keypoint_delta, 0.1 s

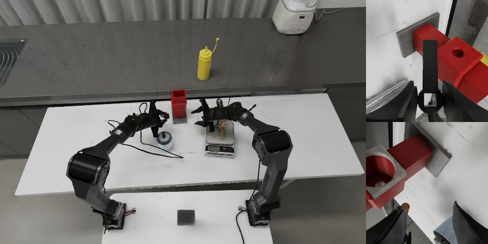R 54 871 567, -74 62 28, 33 69 -65, 48. L -93 837 550, 50 63 59, -7 -66 75, 25. Camera 983, -1 85 53, 100 1 0

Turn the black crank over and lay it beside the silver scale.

R478491511482474481468468482 L510490499527508465527471501
